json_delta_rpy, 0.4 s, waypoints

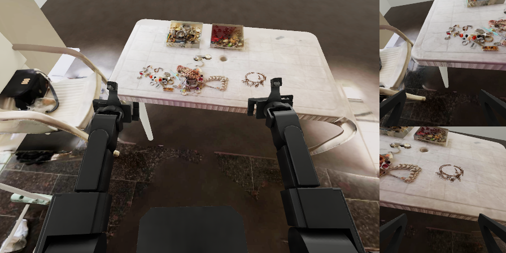R 616 -270 150, 86 -9 -50, -2 -99 14, 99. L 612 269 136, 84 9 -53, 1 -99 -14, 99. Base. Camera 217 27 650, 50 -2 -87, -2 -100 1

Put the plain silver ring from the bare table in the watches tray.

{"base": {"forward": 19.8, "left": 1.3, "turn_left": -0.8}}
